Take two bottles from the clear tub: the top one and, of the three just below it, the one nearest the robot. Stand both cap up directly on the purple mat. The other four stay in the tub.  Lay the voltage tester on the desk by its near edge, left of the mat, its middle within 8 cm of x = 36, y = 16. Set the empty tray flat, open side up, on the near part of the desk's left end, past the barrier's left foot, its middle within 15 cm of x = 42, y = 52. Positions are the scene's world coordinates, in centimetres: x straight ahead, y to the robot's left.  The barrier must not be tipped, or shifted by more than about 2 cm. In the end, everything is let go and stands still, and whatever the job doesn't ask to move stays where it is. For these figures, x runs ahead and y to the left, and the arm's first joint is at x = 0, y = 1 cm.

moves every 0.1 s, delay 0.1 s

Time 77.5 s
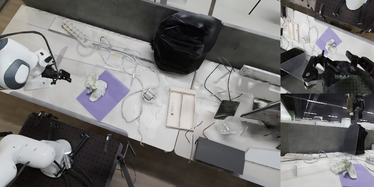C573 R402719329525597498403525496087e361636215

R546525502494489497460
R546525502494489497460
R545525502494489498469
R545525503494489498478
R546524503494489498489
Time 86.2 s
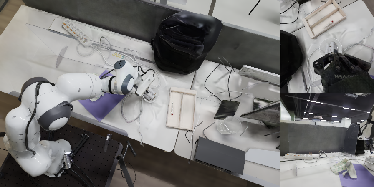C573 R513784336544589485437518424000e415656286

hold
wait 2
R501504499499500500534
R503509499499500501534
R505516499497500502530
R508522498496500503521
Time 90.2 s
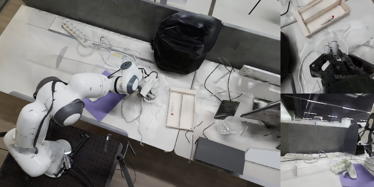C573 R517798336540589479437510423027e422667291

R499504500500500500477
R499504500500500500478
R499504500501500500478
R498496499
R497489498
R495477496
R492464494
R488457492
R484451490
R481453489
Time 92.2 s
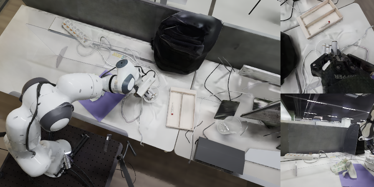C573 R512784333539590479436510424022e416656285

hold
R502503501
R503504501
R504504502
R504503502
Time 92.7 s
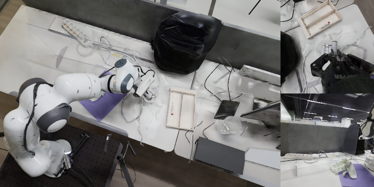C573 R511783332539590480437511423022e415655284

R504503502
R504503502
R504503502
R504502502
R504501503
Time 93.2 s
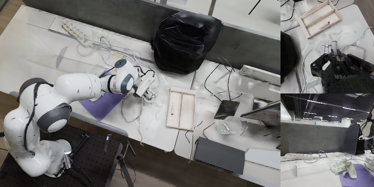C573 R511783332539590479437510423022e415655284

R504500503
R503500502
R502500501
hold
hold
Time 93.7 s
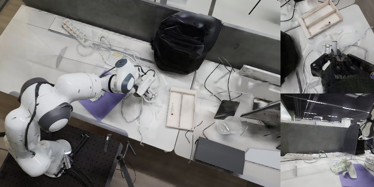C573 R512784333540589480437511423022e415656285

hold
hold
R489499502503500503490
R478499504506501506490
R469498506512502511490
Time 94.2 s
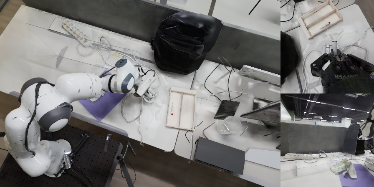C573 R512784333540589480436511424022e416656284

R462498507518503517490
R460494505522503520490
R462491501523502520490
R463489500524502519490
R462489501524502518490
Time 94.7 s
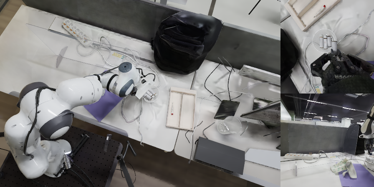C573 R501786337520598496429512431022e418653278

R461490502524502518490
R461490503523501517490
R462490503523501516490
R464491502523502516490
R464492502522502515490
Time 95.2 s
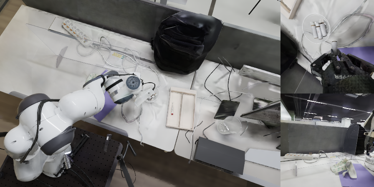C573 R489785340496597524422512438022e422651265

R465494501522503516490
R465496502522502516490
R465499504523502517490
R467501505523502517490
R468503506523503517490
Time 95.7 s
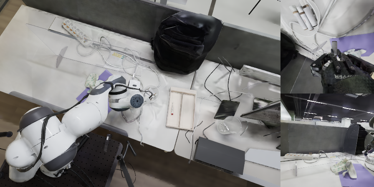C573 R478784342478585549416509446022e427652253

R470506506524503517490
R471509507524504517490
R474512507524504517490
R477515507525504517490
R482518508522504514490
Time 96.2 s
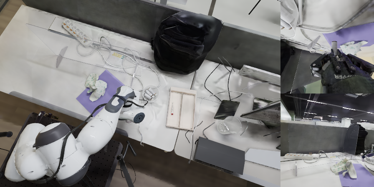C573 R467789343463563568412501452022e437661241

R489517509518503510490
R494515511514503506490
R498507511511502503490
R500505508508501500490
R501503505506501499490
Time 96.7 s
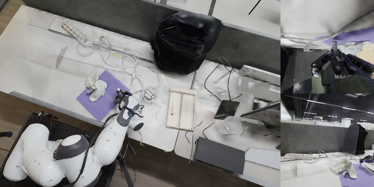C573 R462798344458547578411496455022e445676233

R502503503504501498490
R501504502503501498490
R501504501503501498490
R501505501503500497490
R501507502502500497490
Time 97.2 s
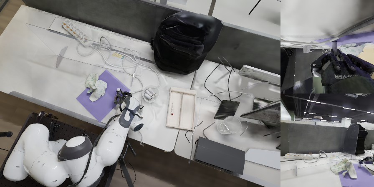C573 R461800345458545579411496455022e447679232

R501506502502500497490e503507497
R501505502502500497490e502506498
R501505502502500497490
R501505501501500497490
R501505500501500497490
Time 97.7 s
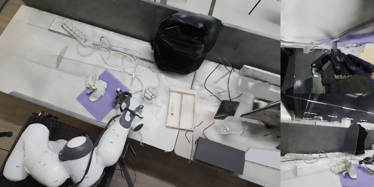C573 R461801345458544579411496455022e447680232

R501505500501500497490
R501505500501500497490
R501505500501500497490
R501505500501500497490
R501505500501501497490
R501505500501501497490
R501505500501501497490
R501505500
R501505500
R501505500
R501505500
R501505500500500497528
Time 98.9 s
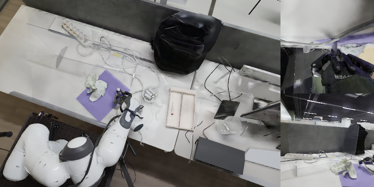C573 R461801345458543580411497455022e447681232

R501505499500501498528
R501505499500501498528
R499501500500500499518
R503491494501500499509
R507483487
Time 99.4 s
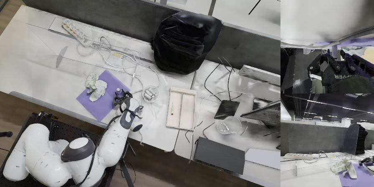C573 R461803345460544580411499455050e448682231

R511472479500500499500
R513462473499499499500
R509452473495496497500
R502446475491494494500
R495443478486491492500
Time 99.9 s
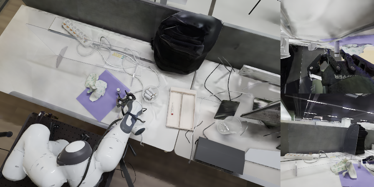C573 R469797341463544582410503457050e445677229

R490442481483490490500
R496447481480490489500
R503453480479490489500
R514465481478491489500
R523474483479492489500
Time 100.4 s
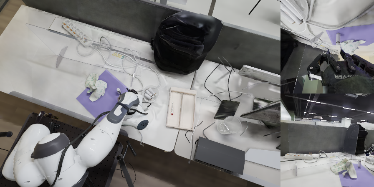C573 R473780338464561571415511448050e434659234

R531483487480492489477
R537489490481493489477
R540493492482493490481
R542496494482493490491
R542497495482494490500
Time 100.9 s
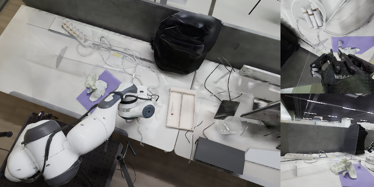C573 R487776336471580553424514437027e430653244

R543499496482494490500
R543502498483495490500
R542505498484495491500
R531506498488497495500
R527508498490499497500
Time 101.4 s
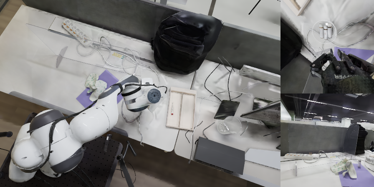C573 R503777336483592534432514428027e431656253

R524509497492500499500
R523509496492500499500
R517506497493501500500
R513506498495502501500
R510505498496502502500
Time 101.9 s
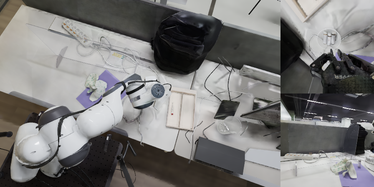C573 R511781336486595528436513425027e435661257

R509505497496502502500
R509505496496502502500
R507503496496502502500
R506503497496502502500
R506504497496502502500
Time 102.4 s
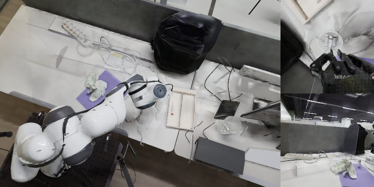C573 R513784336487595528436513425027e437664258

R505502497496502502500
R503500496496502502500
R502498496496502502500
R501497496496502502500
R501496495496502502500
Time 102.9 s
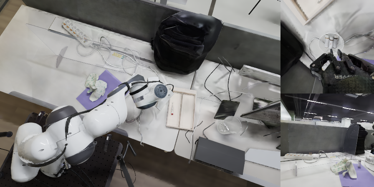C573 R514786336487595528436513424027e438665259

R501496495496502502500
R501497496497502502500
R501498498
hold
hold
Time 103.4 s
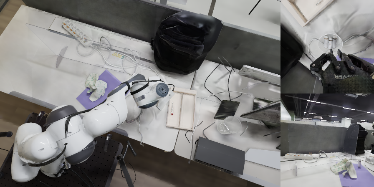C573 R515785335485596525434509425027e438666259

hold
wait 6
R500507500
R500514499
R501522499
R502526499501499499500
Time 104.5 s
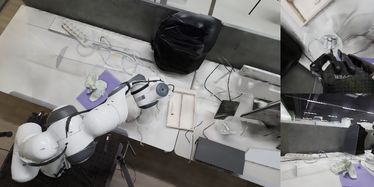C573 R514787335484596524434508425027e439667259

R503528500
R504527502501498498500
R504520502501498497500
R505516503502498497500
R505513503502498497500
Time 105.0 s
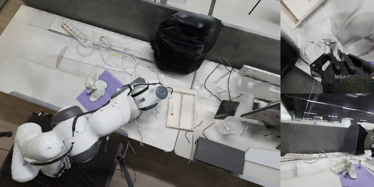C573 R513796333483596523434506425027e441671260

R505512502502498497500
R505509502502498497500
R504509502502498497500
R504509502502498497500
R503510501501498497500
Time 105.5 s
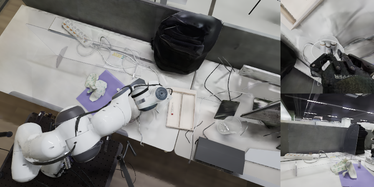C573 R514799334483596524434507425027e443673260

R503510501501498497500
R503510501501498497500
R503509501502498498500
R503509501502498498500
R503509501502498498500
R503509501502498498500
R503509501502498498500
R503509501502499498500
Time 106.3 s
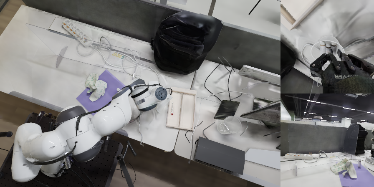C573 R514800333483596523435507425027e443674260

R503509501
R503509501
R503509501
R503509501
R502509501
R502509501
R502509501
R503508502
R504508503
R505508504
R506508505
R506507505
R505507505
R504508505
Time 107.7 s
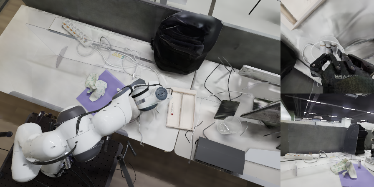C573 R515800334484596524435508425027e443674261

R503508504
R502507504
R502507503
R502507503
R501507503
R501507503
R501507503
R501507503
R501507503
R501507503
R501507503
R501507503
R501500502
R501493502
R501490503
R502488504
R505487508
R508487511
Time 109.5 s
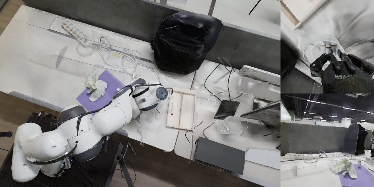C573 R516800335485596524435509425027e443675261

R509490513
R508494512
R506499508
R504502505
R502504502
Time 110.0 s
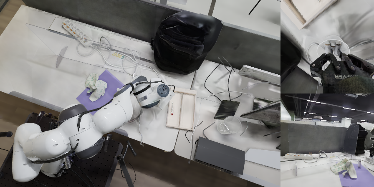C573 R519798339486596525436511424027e444676263

R500507502
R500507501
R499507501
R498506499
R497506498
R496506497
R495506496
R494506495
R493506494
R493505493
R493505493
R492500493
R492496493
R490496491
R488495488
R486496486
R485496484
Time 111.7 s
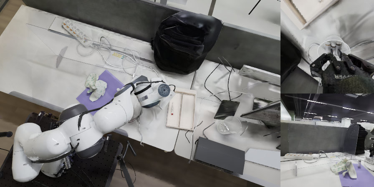C573 R519799339486596525436510424027e444677263

R485497485
R485498486
R485500487
R486501488
R487501489
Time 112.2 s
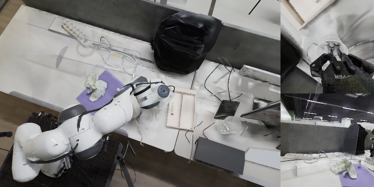C573 R518799337485596524435509424027e444676262

R488501490
R488500491
R489500491
R489500491
R489500492
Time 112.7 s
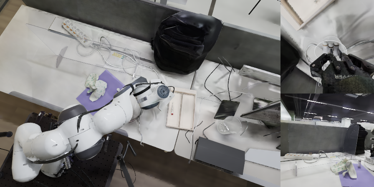C573 R518799336485596524435509424027e443676262

R489500492
R489499492
R489499492
R489499492
R489499492
R489500492
R490498494
R490498498
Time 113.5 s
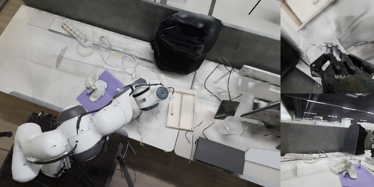C573 R517800334486596524435510424027e443675261

R492497502
R495497503
R499496503
R502496502
R503496501
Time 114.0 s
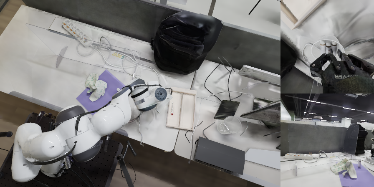C573 R514800334485596525435509424027e443673261

R502497501
R502499501
hold
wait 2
R498500501502497503500
R495500502504495505500
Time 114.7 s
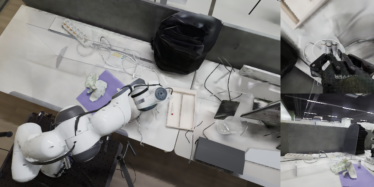C573 R515799334485596525435510424027e442673260

R493500502505494507500
R494502502505494508500
R497506503504496507500
R500509504503497505500
R502512505502498503500
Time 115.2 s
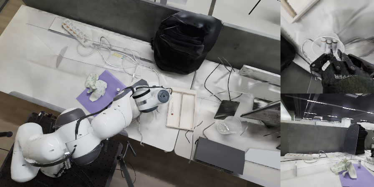C573 R512797334478593528440510421027e443673258

R502513504501499503500
R502513504
R502513503
R503513503
R503513503
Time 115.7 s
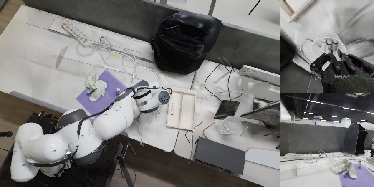C573 R512799334477593529440510421027e444675258

R503512503
R503511503
R503511503
R503511503
R503511503
R503511503
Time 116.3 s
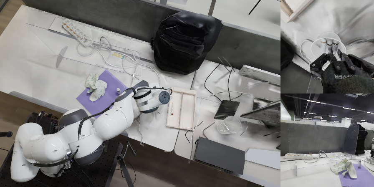C573 R512800334476593529440510420027e444675258

R503511503
R503510503
R502510502
R502510502
R502510502
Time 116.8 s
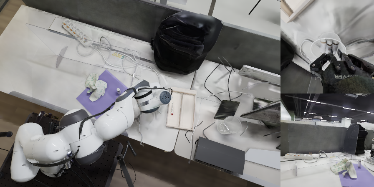C573 R512800335475592529440509420027e445676258

R502510502
R502510502
R502510502
R502510502
R501507502
R501503502
R500501502
R500498501
R499498500
R499497500
R499497500
R498498499
R498498499
R498498499
R498498499
R498498499
R498498499
R498498499
R498498499
R498498499
R498498499
R499498499
R499498498
R499498498
R499498498
R499498498499500500494
R499498498499500500494
R499499499
hold
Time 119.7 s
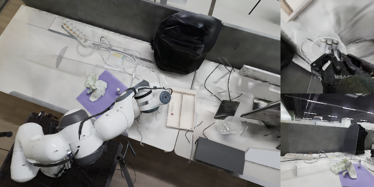C573 R511800335475592529440509420021e445676257

R500502500
R501503500
R501505500
R502507501
R503508501
R503510501
R504511501
R504512501
R504513501
R504513502
R504513502
R504512502
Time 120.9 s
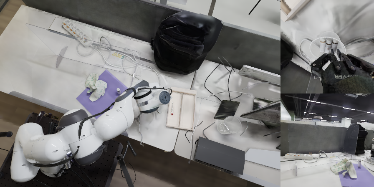C573 R511800334474592529440509420021e445676257

R504512502
R504512502
R504512502
R504511503
R505511503
R504511502
R504509501
R504508501
R504508501
R504508501
R504507501
R504507501
R504507501
R504507502
R504507502
R504507501
R504507501
R504507501500500499479
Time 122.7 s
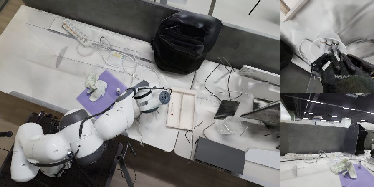C573 R511801334474592529440509420022e445676258

R504507501500500499479
R504507502500500499479
R504506502
R504506501
R504506502
R504499501
R503492501
R502479500
R500467500
R497456500
R494446500
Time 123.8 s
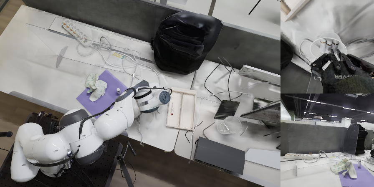C573 R511800335475592529440509420021e444676258

R488444500
R482446498
R480455497
R479462495
R482471495
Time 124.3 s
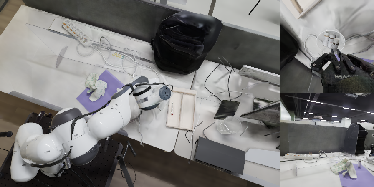C573 R511788336477593529441510420021e441669257

R485476495
R487480495
R488481496
R489480497
R489480498
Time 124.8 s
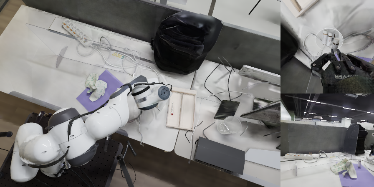C573 R509787335476593528441509420021e439667257

R491481497
R494486497
R496492497
R498499499
R500503501
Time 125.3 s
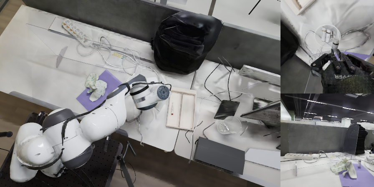C573 R507781334475593529441509420021e437663255

R501504502
R503503502
R504502502
R504502502
R504502502
R504502502
R504502503
R504502503
R493503498499503501490
R482503494496506502490
